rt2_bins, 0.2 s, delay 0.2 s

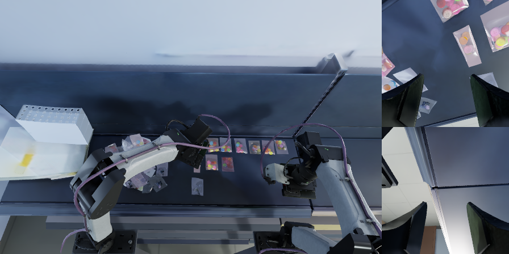R 166 -358 115, -1 0 -100, 100 -9 -1, 57. L 291 35 77, 42 -13 -90, -44 -89 -8, 68. Camera -83 35 898, 53 -1 -85, 1 -100 2

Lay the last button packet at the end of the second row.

0 128 128 128 128 128 128 89 127 150 127 130 129 110 53
